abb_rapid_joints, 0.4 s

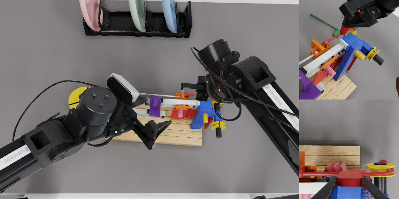R joints 27 86 88 -70 8 30, 315 -178 211, 37 -1 -93, -7 -100 -2, 22. L joints -52 72 63 -19 10 -14, 233 -29 270, 40 -78 -48, -76 -58 31, 85. Camera -5 9 853, 42 -4 -91, 0 -100 4
T_ROB_R: MoveAbsJ [27.0,85.7,87.9,-69.7,8.4,29.9], vmax, fine, tool0;
T_ROB_R: g_MoveTo 21.5;
T_ROB_L: MoveAbsJ [-52.0,71.6,63.2,-19.1,10.5,-13.8], vmax, fine, tool0;
T_ROB_L: g_MoveTo 85.2;

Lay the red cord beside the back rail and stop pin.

T_ROB_R: MoveAbsJ [26.9,85.5,85.6,-67.8,8.3,29.5], vmax, fine, tool0;
T_ROB_R: g_MoveTo 0.0;
T_ROB_L: g_MoveTo 85.8;
